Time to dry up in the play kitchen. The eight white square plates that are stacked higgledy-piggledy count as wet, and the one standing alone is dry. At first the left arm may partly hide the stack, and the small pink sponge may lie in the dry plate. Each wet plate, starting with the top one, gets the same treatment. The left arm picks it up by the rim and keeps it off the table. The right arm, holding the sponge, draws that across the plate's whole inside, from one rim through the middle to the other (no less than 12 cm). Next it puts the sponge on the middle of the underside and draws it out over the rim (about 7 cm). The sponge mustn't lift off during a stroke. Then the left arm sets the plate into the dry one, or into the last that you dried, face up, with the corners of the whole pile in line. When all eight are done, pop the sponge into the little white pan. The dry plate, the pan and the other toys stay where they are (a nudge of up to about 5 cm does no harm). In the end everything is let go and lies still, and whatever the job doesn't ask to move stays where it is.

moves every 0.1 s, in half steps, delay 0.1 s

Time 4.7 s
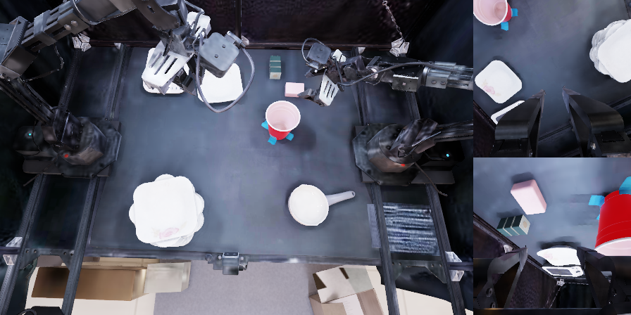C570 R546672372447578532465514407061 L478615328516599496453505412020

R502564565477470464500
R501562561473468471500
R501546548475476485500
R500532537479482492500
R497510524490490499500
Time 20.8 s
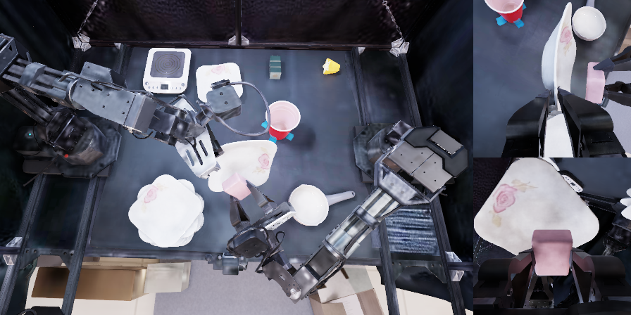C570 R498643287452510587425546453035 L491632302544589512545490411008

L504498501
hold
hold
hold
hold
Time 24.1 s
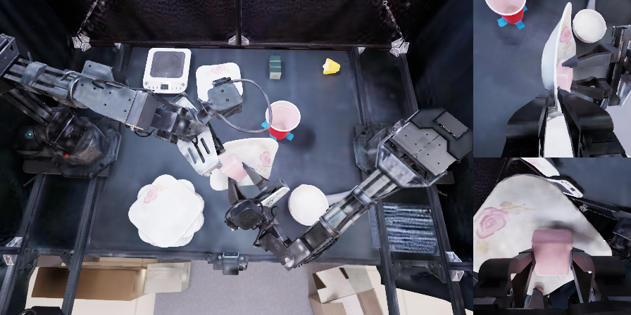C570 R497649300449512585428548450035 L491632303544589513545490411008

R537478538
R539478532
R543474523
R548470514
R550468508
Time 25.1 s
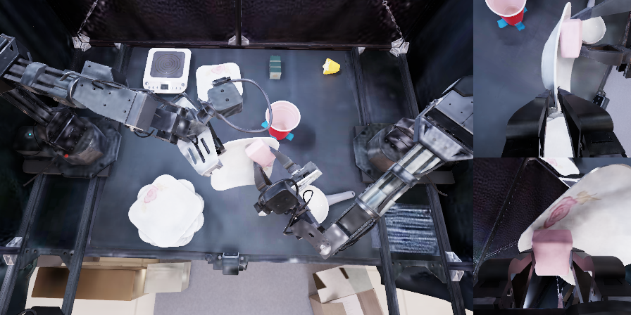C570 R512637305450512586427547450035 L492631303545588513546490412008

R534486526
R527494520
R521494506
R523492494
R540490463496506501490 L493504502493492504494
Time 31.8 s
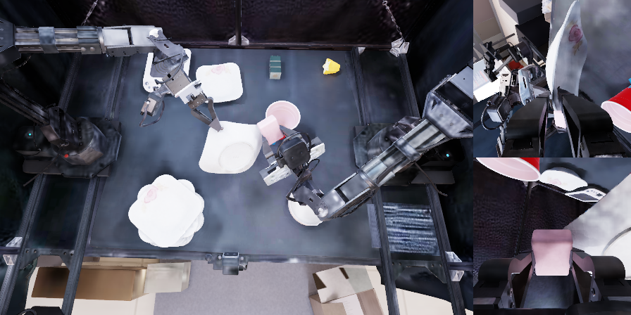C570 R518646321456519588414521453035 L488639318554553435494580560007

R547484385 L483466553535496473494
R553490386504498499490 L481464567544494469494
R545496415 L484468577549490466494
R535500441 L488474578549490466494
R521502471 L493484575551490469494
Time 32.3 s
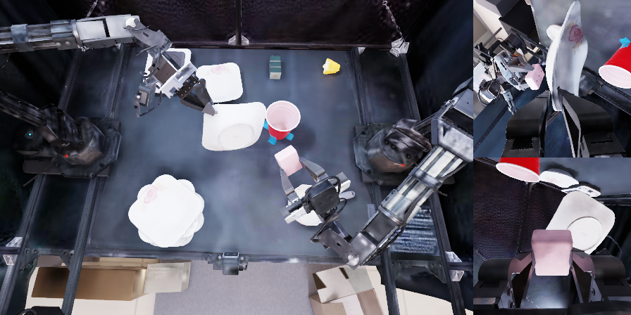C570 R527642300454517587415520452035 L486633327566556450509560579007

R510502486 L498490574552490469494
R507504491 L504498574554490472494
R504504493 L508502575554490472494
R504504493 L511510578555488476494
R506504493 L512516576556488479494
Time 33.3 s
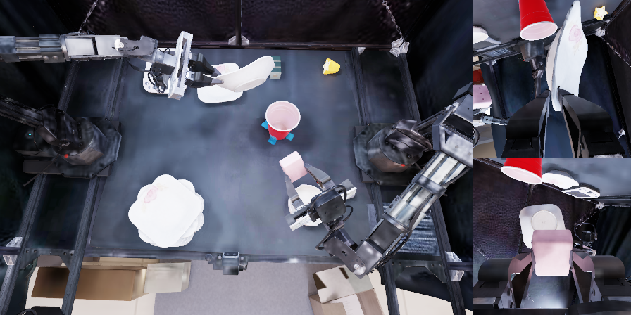C570 R529642298455517588415521452035 L490639353587549502510478597007

L495586576571486512494
L481598574575486521494
L471604573579486529494
L448612573580484541494
L432612572584484549494
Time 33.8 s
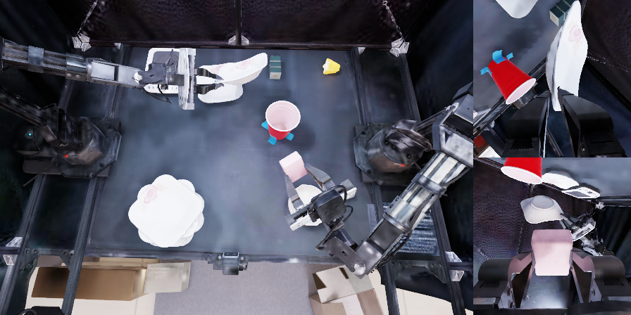C570 R529642298455517588415521452035 L487659367579550536510433573007

L426592562573488550494
L429572553565492548494
L451542534543496531494
L471520521528498518494
L488504513516502509494
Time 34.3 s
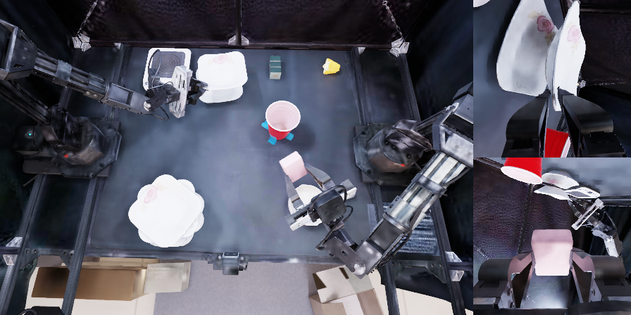C570 R529642298455517588415521452035 L474676376559551563529414542007

L493500510512504508494
L497496510511504505494
L498496508509504505494
L498496508509504505494
L500496508509504505494
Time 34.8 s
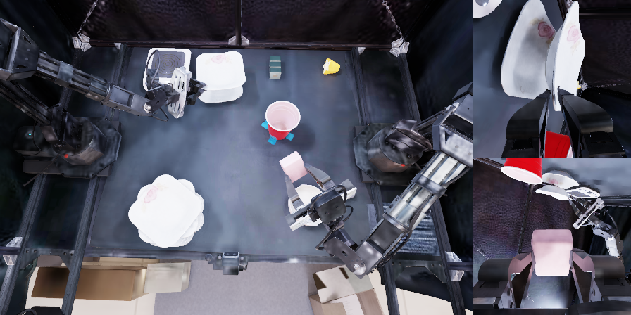C570 R529642298455517588415521452035 L473676376558550565531414540007

L498498508508502502494
L498498506
L499498504
L499500504
L497500503
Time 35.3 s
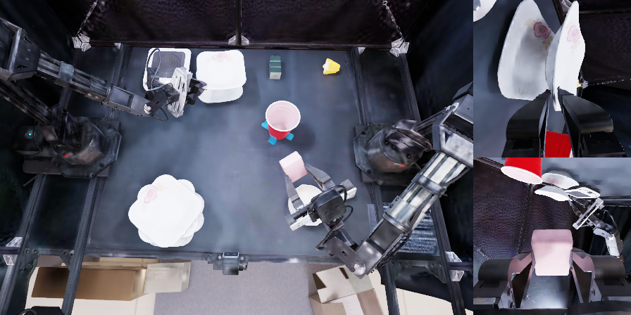C570 R529642298455517588415521452035 L473676377558548565533412535007

hold
hold
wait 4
L498520501496498505494
L498534501494496507494
L497540503493494509494
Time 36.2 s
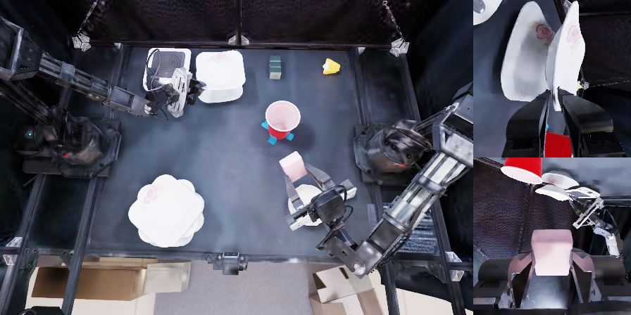C570 R529642298455517588415521452035 L472678377557550566534413537007

L499524502496496505494
L504516499
L506514500498498499494
L507514498
L509512498
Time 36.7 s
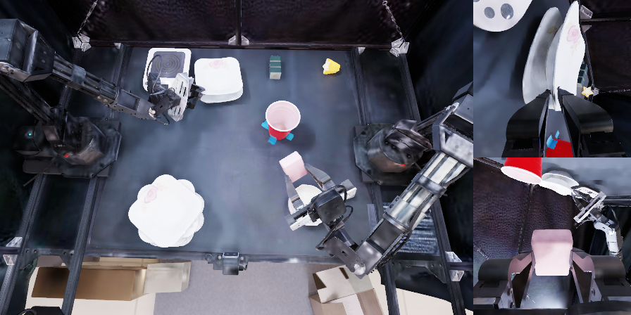C570 R529642298455517588415521452035 L471684378553554566536416540007

L509508498500500500494
L509508496
L509510496
L509510498
L507506496498502499514
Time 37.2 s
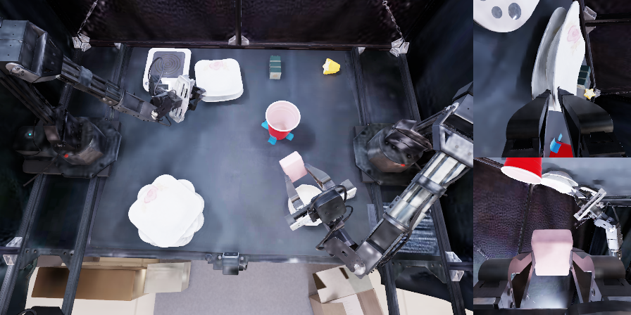C570 R529642298455517588415521452035 L471687378552554567536416540007

L505504495498502499513
L505500495498502499509
L505500497
L503502497
hold
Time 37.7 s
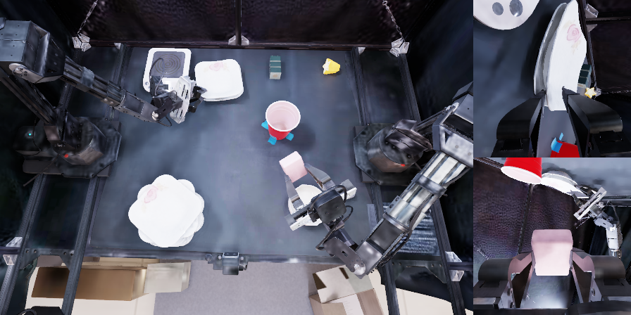C570 R529642298455517588415521452035 L472688378553554566536416540019

L502500499
L503500497
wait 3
L499500498
L497498495
L492492485
L486488475
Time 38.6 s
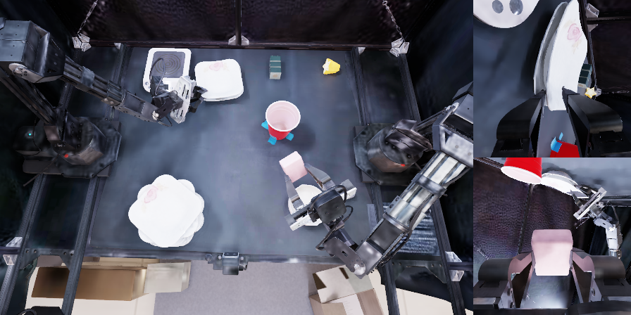C570 R529642298455517588415521452035 L472688378552554566536416541019

L479484465
L476480460499504498500
L485484456491514502500
L497486453484522504500
L513486446477538506500
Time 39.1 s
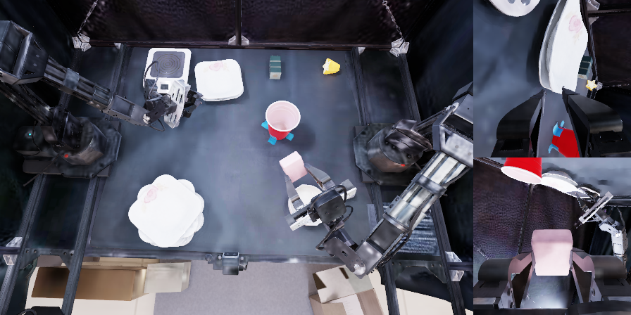C570 R529642298455517588415521452035 L469684370555557561539418541019

L523486442475548507500
L518482443476554510500
L514478437480558511500
L511470432483562508500
L505468431486562506500
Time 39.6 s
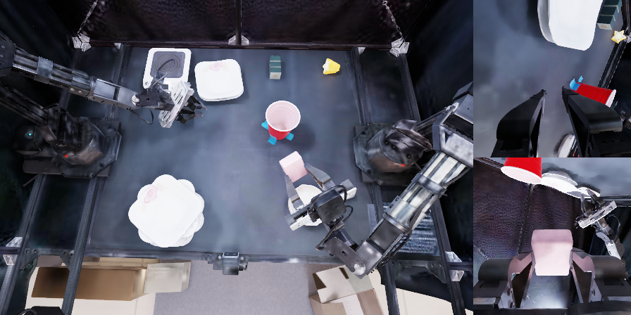C570 R529642298455517588415521452035 L473682356567570525561429535019

L494468432488564507500
L489468430492564506500
L482468432493564504500
L477468433493564504500
L473468436493566502500
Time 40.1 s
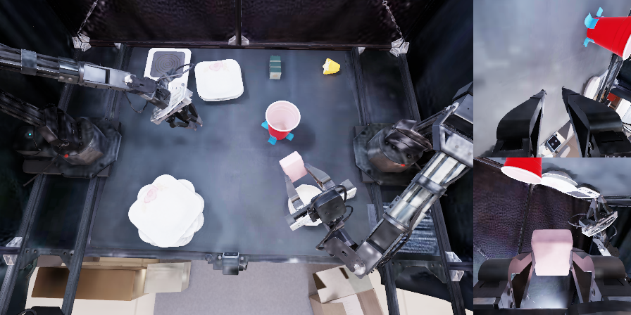C570 R529642298455517588415521452035 L470677340565575485576435505019

L468470437493566502500
L466468438492564500500
L465468440490564497500
L464470444487564494500
L465470446485562494500
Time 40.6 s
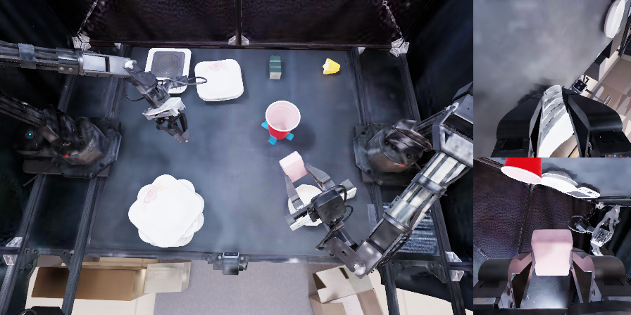C570 R529642298455517588415521452035 L462671325547573451569434469019

L466470451482560491500
L468468451480562488500
L473468455477560487500
L477468456473558484500
L484468460468556481500
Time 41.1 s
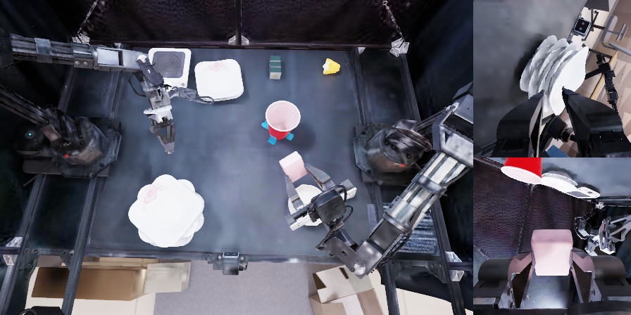C570 R529642298455517588415521452035 L454665314522562424542424450019

L486470461466554480500
L492474462466548480500
L497476466466542480500
L501482473475528487500
L503486482482518491500
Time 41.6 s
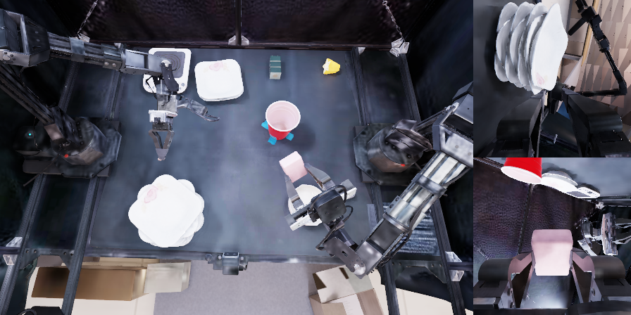C570 R529642298455517588415521452035 L451660307498541409511410459019

L505490489489508495500
L504490493494504498500
L504494495
L502494494
L502494494
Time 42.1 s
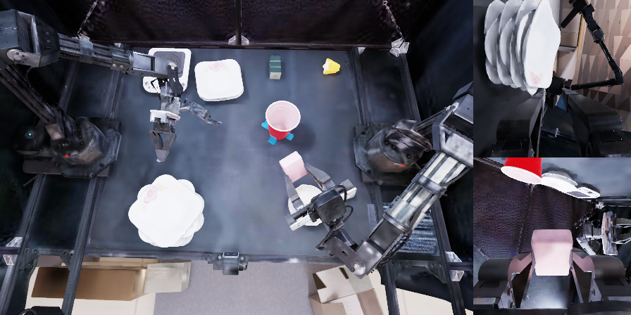C570 R529642298455517588415521452035 L451659306494537407506407463019

L502494494
L504496495
L503498497
hold
hold
hold
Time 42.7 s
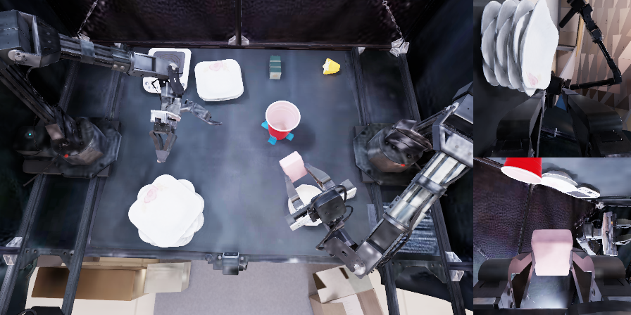C570 R529642298455517588415521452035 L451659305494536407506407464019

hold
L499528498498498499500
L495558496
L493552496
L491550495498500499500
L491550495
L490538497
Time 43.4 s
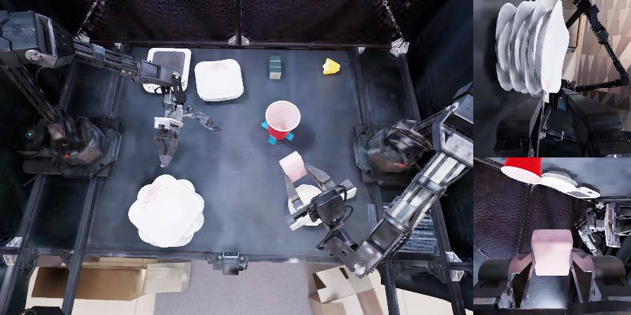C570 R529642298455517588415521452035 L451668305495535406505406465019

L491520481
L492510471
L491508466
L491504473
L490502476
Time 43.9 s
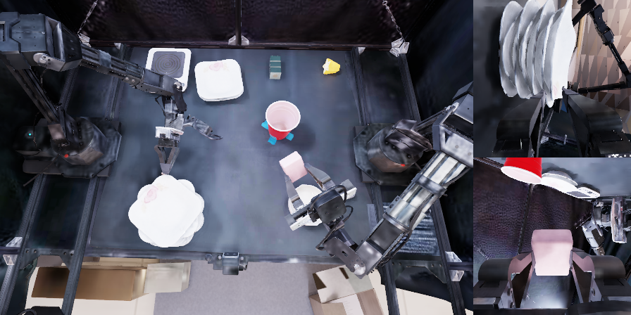C570 R529642298455517588415521452035 L451671301495534406506406465019

L491502479
L491500481
L494498486
L493502488
L492502485
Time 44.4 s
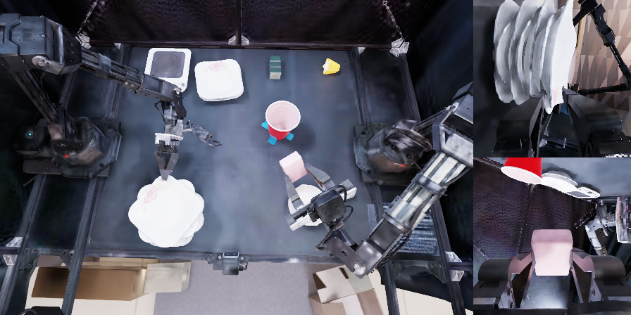C570 R529642298455517588415521452035 L451672297495534406506406465019

L491502487
L491500489
L491498493
L493498496
L491498495
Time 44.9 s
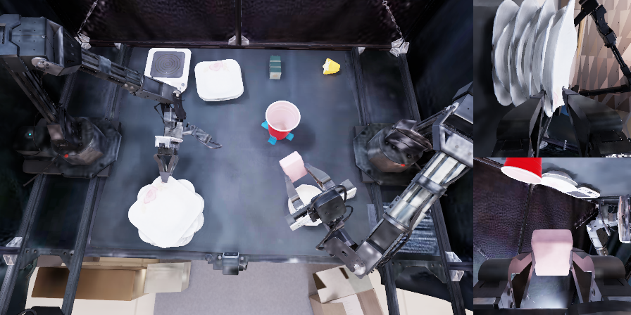C570 R529642298455517588415521452035 L451673296495535406506406465019

L491498495
L493498496
L497498497
hold
hold
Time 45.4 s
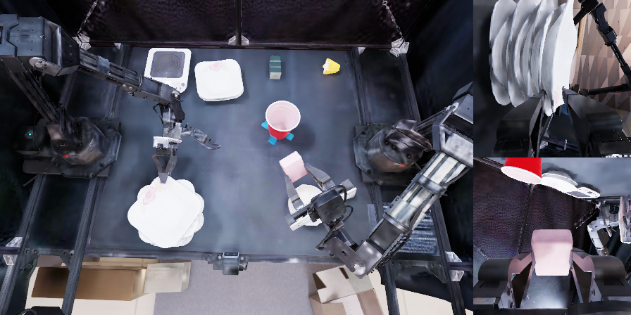C570 R529642298455517588415521452035 L450673295495535406506406465019

hold
hold
L500500500500500500482
L500500500500500500482
L500500500500500500492
L501500502500500500492
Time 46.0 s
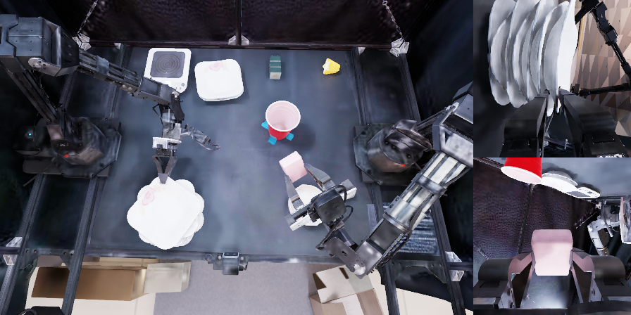C570 R529642298455517588415521452035 L449673295495535406505407465010

L501500502500500500492
L501496502
L501492502
L503474503
L506456502
L508436502
L510426503
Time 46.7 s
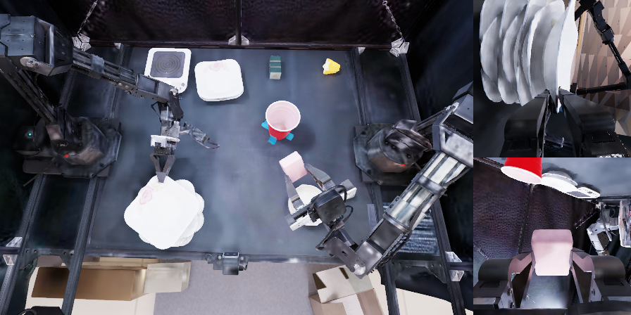C570 R529642298455517588415521452035 L449668295494535406506407465010

L512408503
L513394504
L512378503502500499492
L508370502506504500492
L510392501522510504492
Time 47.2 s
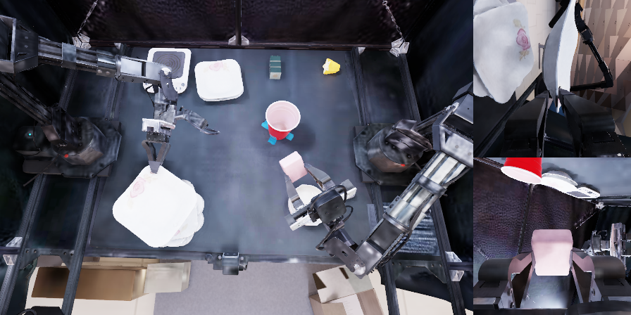C570 R529642298455517588415521452035 L450647295494536407508407464009

L512418501537516510492
L526452505552512513492
L537472510563506514492
L548488514566496510492
L556498516567488507492
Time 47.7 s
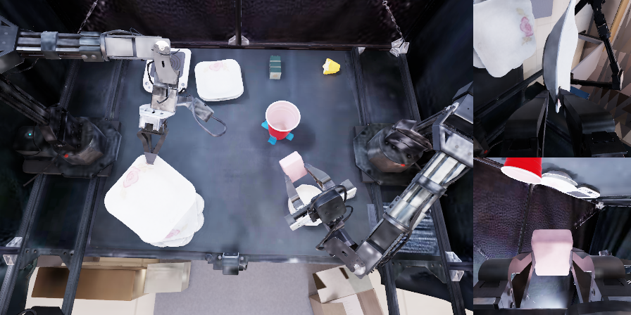C570 R529642298455517588415521452035 L453634296481564425513426434009

R500500500 L564502516565480500492
R498500499 L570502516562474493492
R486502492503498497490 L574500517558468485492
R472504488504498493490 L578498518556464479492
R441508475508494486490 L581496517552462471492
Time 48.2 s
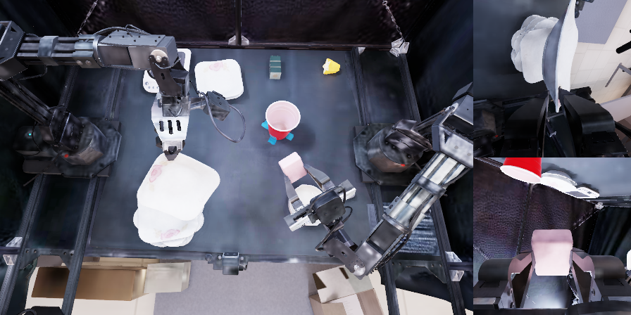C570 R528642297454517587416523451035 L465635299491592461527465410009

R415512470512494479490 L583494515547462466492
R395516468517492476490 L585492514543466460492
R387518472518492474490 L586486512540468455492
R390518477517492476490 L583484509535474452492
R395518482519494478490 L579482506531480451492
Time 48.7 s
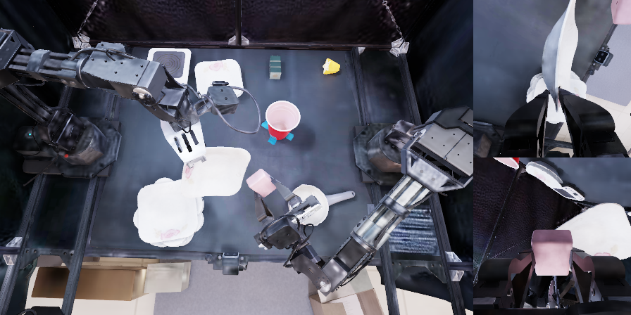C570 R509645289451515586426545449035 L479635301519598495544487411009

R421512492515496485490 L562484503522486460492
R442508500509498490490 L545486502517492469492
R468500501 L529488506510494480492
R482498503 L521490506504496487492
R490494505 L514490508502496492492
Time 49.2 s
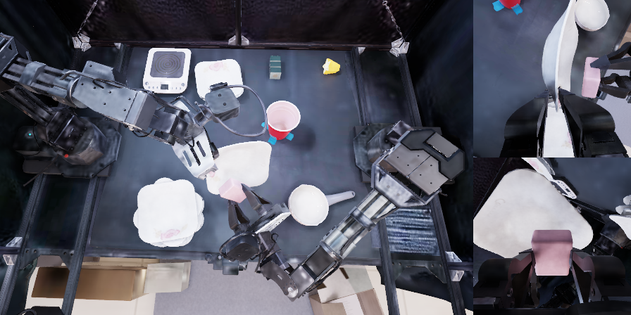C570 R496649286449513585434557452035 L488634301539592509547489412009

R494494507 L512488508502496492492
R494494507 L512486508502496492492
R494494507 L513488506500496492492
R494496507 L512488503500498494492
R496498505 L508490502
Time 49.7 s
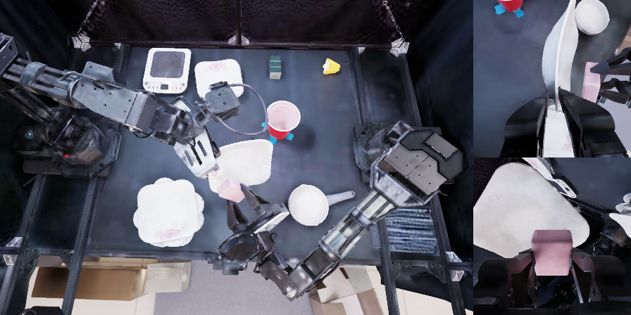C570 R496648286449513585433557452035 L488634301540591510548489413009

L505492504
L504494501
L503496503
L502496499
L502496501
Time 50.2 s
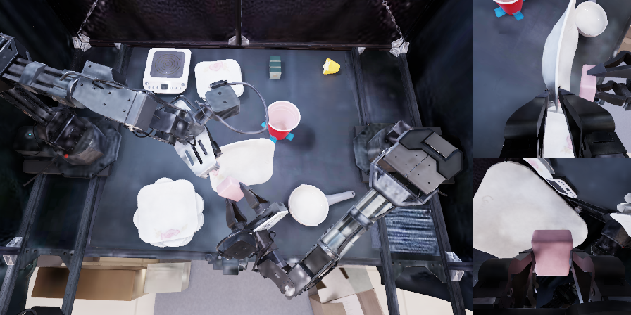C570 R495648287449513585433557452035 L489633301541590510548488413009

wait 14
R499500498
R497504495
R488512490501500498490
R480520484501498496490
R474528482500498494490
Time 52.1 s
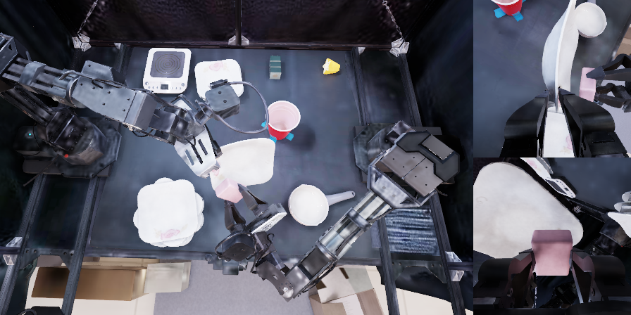C570 R494649286449513585433557452035 L489633301542590510548488413009

R469532483500500492490
R472530496500500494490
R476528510
R481524524
R485520529
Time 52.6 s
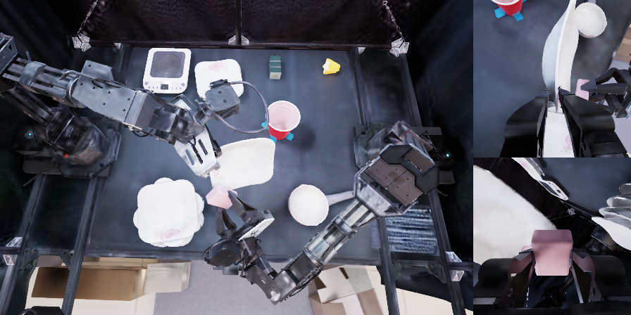C570 R488655284449515585436559451035 L489633301542590510548488413009

R491514524
R496512520
R506502516
R512494518
R520484524
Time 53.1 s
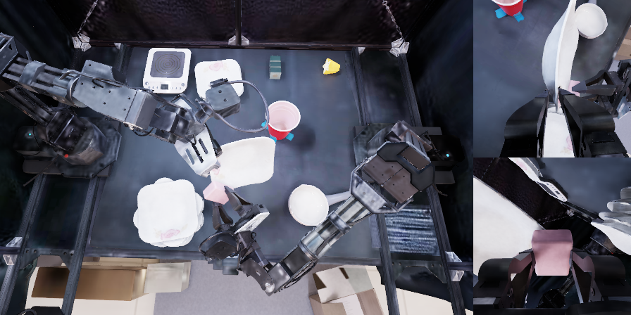C570 R487657287448515584436559451035 L489633302542590511548488413009

R525474530 L499498496
R527472535 L498500493
R528470539 L498500493
R529476546 L498500493
R526480555 L498500493
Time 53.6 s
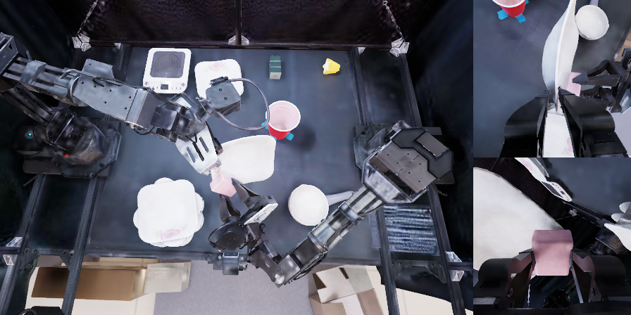C570 R491654291448515584436559450035 L490633303542590511548488413009

R524482561 L498498493
R524482563 L499500496
R525480557 L499500496
R526480553
R531478546
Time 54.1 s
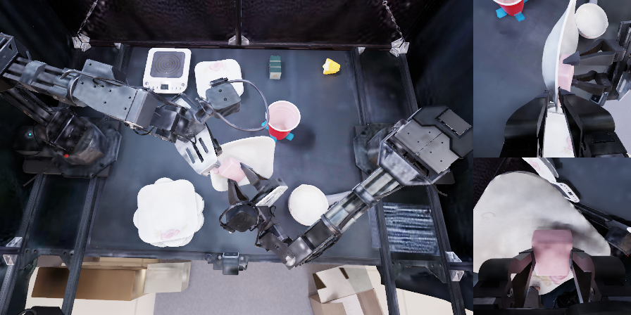C570 R496649300448515584436558450035 L489633302541590511548488413009

R532476540
R534472535
R535470531
R538468521
R542464514
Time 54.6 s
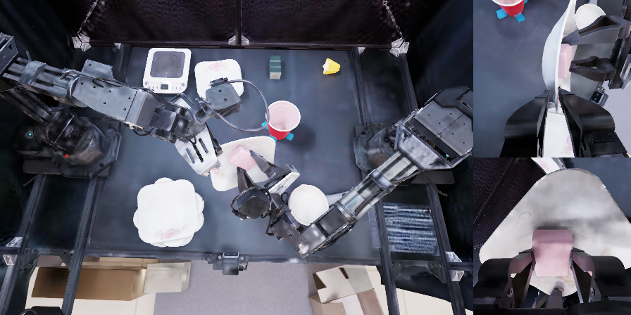C570 R502644304448515584436558450035 L490633302542590511548488413009

R544464513
R544464513
R543464516 L496502499
R540468522 L496504499
R537472529503504497490
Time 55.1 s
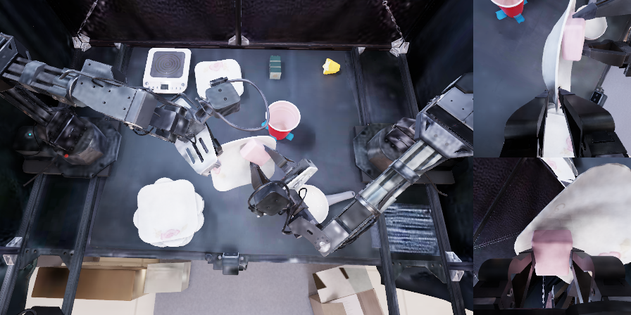C570 R509636305447515584436558449035 L490632302542590511548488413009

R534478533503504497490
R528484527503504497490
R519494520503504497490 L499500496
R518494503503504497490
R520492489503504497490 L500500500
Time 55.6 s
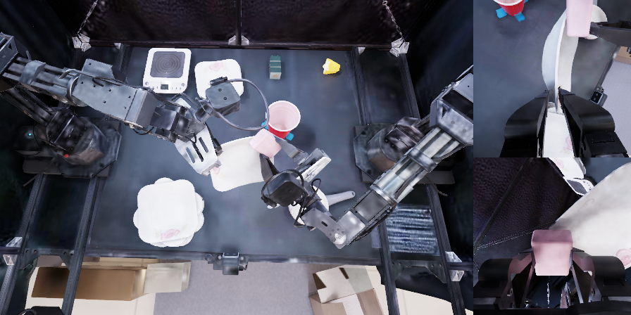C570 R514631308448515584435557449035 L489633302541590510549488414009

R535492456496506501490 L499502504491490502492
R551488429490508507490 L497508512480478503492
R568494413484508512490 L497512526462450508492
R578502408481508515490 L497514541446430514492
R569506426485508510490 L498512551437416517492
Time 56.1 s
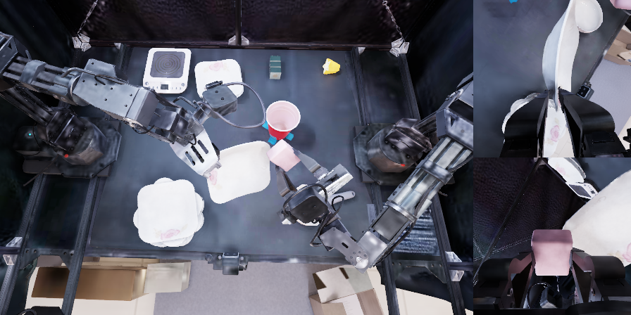C570 R523628297452518586429549450035 L488634299537593500561476424009

R553508444490506505490 L496512549432412520492
R529508471496504501490 L498506537429412521492
R515508484 L498506530429412523492
R507508490 L498500529428412525492
R505508491 L502498528428412527492
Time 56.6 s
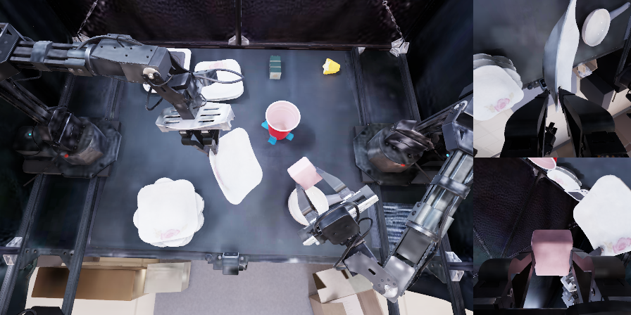C570 R532628290455521587424542450035 L486636303530591472594467494009

R498508493 L506496529425412529492
R491510493498500499490 L509494527425410531492
R465520498495502503490 L510494532422408532492
R442530506491504504490 L511494534422410534492
R412540523488508505490 L513498543419408537492
